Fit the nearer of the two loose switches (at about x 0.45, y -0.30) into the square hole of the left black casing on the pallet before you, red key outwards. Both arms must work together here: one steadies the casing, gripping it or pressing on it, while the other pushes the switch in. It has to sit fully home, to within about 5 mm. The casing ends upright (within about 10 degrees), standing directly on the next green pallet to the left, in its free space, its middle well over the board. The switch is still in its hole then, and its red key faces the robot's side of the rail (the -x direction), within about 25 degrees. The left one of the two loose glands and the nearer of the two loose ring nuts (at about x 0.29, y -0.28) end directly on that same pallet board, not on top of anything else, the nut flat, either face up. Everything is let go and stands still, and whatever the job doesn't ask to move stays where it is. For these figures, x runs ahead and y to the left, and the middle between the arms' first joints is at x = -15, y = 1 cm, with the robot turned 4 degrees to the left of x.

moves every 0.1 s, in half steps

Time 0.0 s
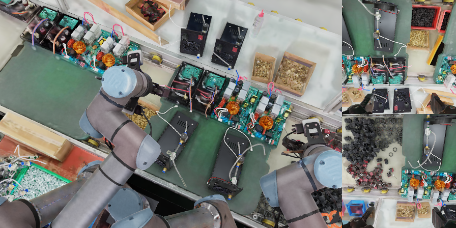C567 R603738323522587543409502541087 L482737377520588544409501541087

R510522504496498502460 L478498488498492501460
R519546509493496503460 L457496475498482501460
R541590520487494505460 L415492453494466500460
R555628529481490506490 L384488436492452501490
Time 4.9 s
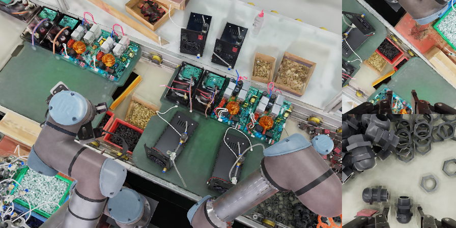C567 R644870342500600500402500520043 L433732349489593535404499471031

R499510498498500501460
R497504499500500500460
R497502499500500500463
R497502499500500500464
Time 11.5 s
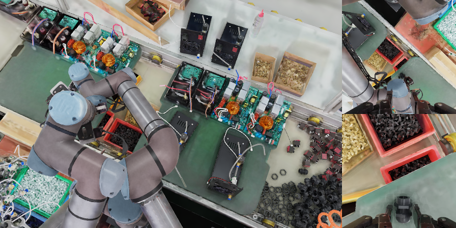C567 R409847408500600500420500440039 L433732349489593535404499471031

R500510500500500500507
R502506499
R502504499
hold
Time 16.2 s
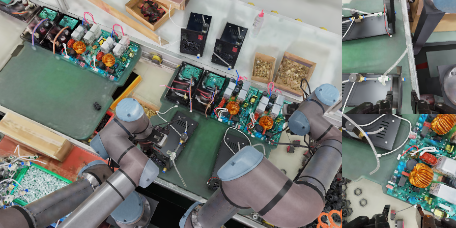C567 R623817370492600501507500600042 L484795336522597487450500414031

R622664434499536503500
R583690455501522502500
R553706471500514500500
R530692483500508500500
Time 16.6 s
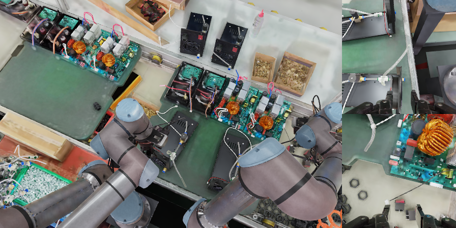C567 R637836362492600502521500598042 L484796336522597487450500414031

R515672489
R506638493
R500612496
R499576498
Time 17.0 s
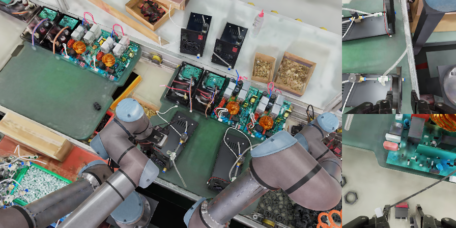C567 R639857361492600502522500597042 L484796336522597487450500414031

R497548499
R498526501
R498512501
R498506501
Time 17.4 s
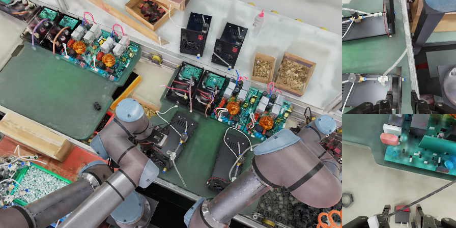C567 R639862361492600502522500597042 L484795336522597487449500414031

hold
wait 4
R498516501500504500500 L506512500
R494534502500510500500 L513524499500502500500
R494546502500512500500 L513536499
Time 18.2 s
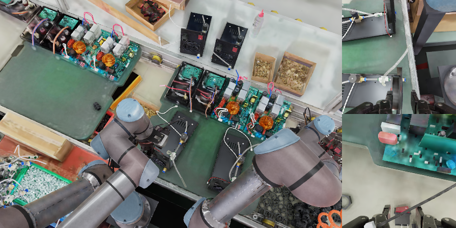C567 R639864361492600502524500597042 L485796336522597487449500414031

R494554502500510500500 L511546500
R494546502500508500500 L506550500
R496536500 L504550498
R497522499500502500494 L502542499
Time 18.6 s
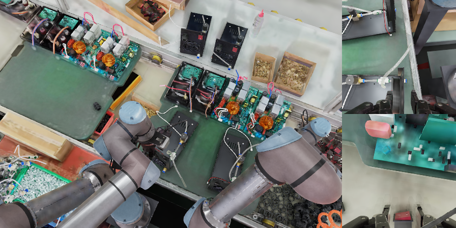C567 R638869361492600502528500596042 L486802336522597487449500414031

R498512501500500500494 L500534500
R500506500500500500460 L500524500500500500494
R500500500500500500460 L500514500500500500494
R500498500500500500463 L499508498500500500469
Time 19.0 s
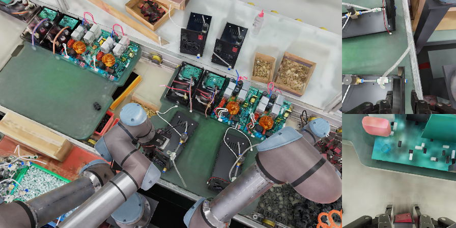C567 R638870361492600502528500596033 L486805336522597487449500414029

R500498500500500500464 L499502498500500500469
R500498500500500500469 L499502498498500501473
R500498500500500500469 L499500498500500500475
R500498500500500500469 L500500500500500500486
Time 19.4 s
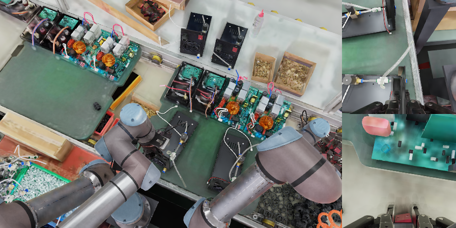C567 R638870361492600502528500596031 L486805336522597487449500414009

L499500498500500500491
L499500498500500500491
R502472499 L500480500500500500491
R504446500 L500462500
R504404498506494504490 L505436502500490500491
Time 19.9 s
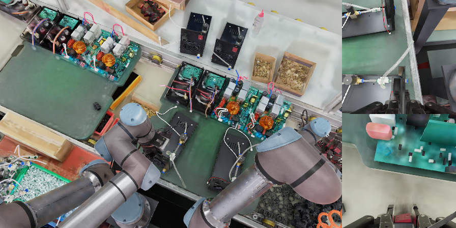C567 R638868361492600502528500596031 L486803336522597487449500414009

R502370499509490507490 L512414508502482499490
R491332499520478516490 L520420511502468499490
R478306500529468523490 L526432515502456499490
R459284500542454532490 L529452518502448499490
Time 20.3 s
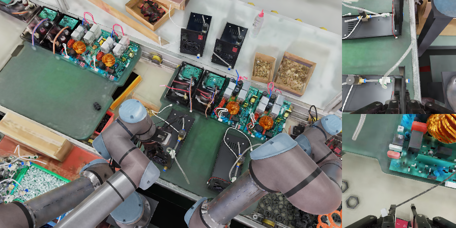C567 R637850361485599508520495598022 L488795337523597490459500409009

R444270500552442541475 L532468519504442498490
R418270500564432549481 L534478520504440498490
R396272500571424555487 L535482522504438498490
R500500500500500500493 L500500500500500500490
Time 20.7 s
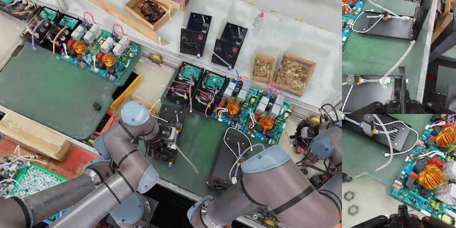C567 R628823361462590522497475597000 L492792339525597497482501402009

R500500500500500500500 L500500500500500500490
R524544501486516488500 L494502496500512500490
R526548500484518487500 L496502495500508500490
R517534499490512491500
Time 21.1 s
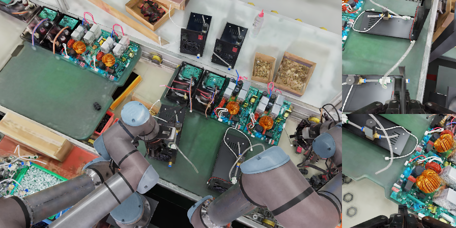C567 R628824361464591522498476597000 L491792339525597496480501402009

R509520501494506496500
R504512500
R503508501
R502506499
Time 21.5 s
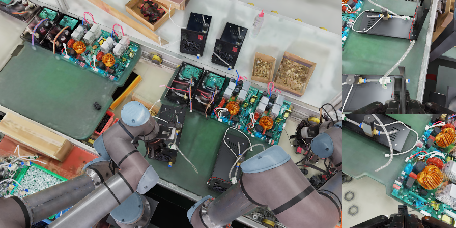C567 R629826361465592521500478598000 L491792339525597496480501402009

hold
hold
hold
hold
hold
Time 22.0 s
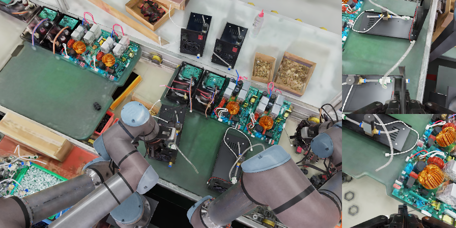C567 R629826361465592520500478598000 L491792339525597496480501402009

R515510500495508493540
R532524498489516489540
R556546494478528479540
R574566491470538474540
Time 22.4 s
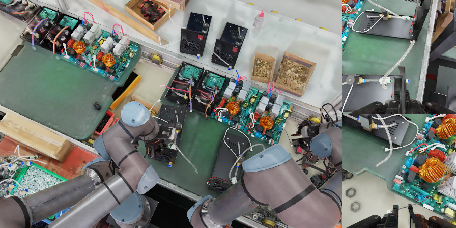C567 R633829360470594518504482598023 L491792339525597496480501402009

R584576489465542469530
R593582489462546466516
R581570492468540470505
R569558493474534474505
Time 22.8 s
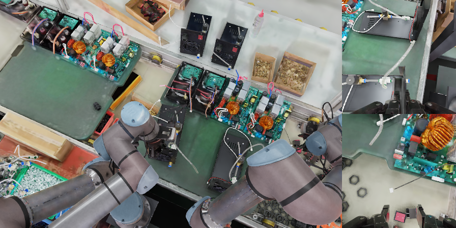C567 R642837359483598509518494598046 L491792339525597496480501402009

R546538496482524482500
R529524497489514489500
R514512498493508494500
R506506500497504497500
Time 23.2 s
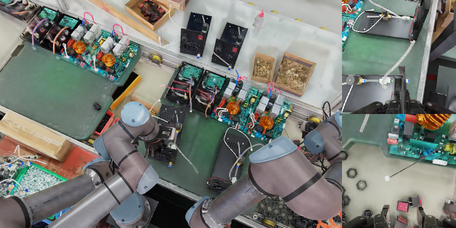C567 R647842358491600503527499596046 L491792339525597496480501402009

R503504501
hold
hold
hold
